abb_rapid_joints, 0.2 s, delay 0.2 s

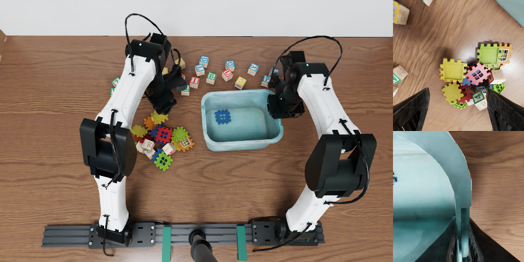R joints 1 112 91 -70 -1 -3, 363 -244 103, -2 1 -100, 6 -100 -1, 13. L joints -16 124 116 -84 3 40, 392 136 130, -6 -4 -100, -82 -57 7, 69. Camera 20 37 893, 35 -2 -94, -1 -100 2
T_ROB_R: MoveAbsJ [1.3,112.0,91.1,-70.4,-1.3,-3.2], vmax, fine, tool0;
T_ROB_R: g_MoveTo 12.9;
T_ROB_L: MoveAbsJ [-16.1,124.2,115.8,-84.3,3.3,40.1], vmax, fine, tool0;
T_ROB_L: g_MoveTo 68.9;

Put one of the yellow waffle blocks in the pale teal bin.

T_ROB_R: g_MoveTo 5.7;
T_ROB_L: MoveAbsJ [-13.6,125.9,116.1,-84.9,3.6,46.1], vmax, fine, tool0;
T_ROB_L: g_MoveTo 69.9;
